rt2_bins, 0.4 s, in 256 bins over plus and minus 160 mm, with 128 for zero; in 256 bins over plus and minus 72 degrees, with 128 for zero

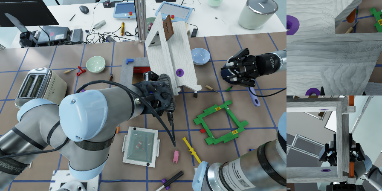R 434 -293 399, -24 97 10, -88 -17 -45, 29. L 386 -81 380, 47 -53 -70, -87 -19 -45, 33. Camera 182 -28 795, 41 4 -91, -2 -100 -6

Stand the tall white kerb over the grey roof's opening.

0 128 128 128 128 128 128 172 128 128 128 128 128 128 255
